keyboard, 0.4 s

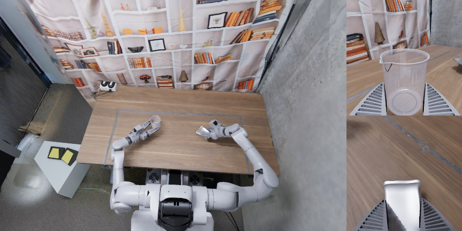R 264 1344 660, -42 83 38, 67 1 74, 62. L -114 1314 712, 71 25 66, 68 0 -74, 73. Camera 1404, 1 86 52, 100 -2 0

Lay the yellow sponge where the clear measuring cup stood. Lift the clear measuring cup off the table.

R> a105 w18 q14 x4 L> a41 r17 s13 x5
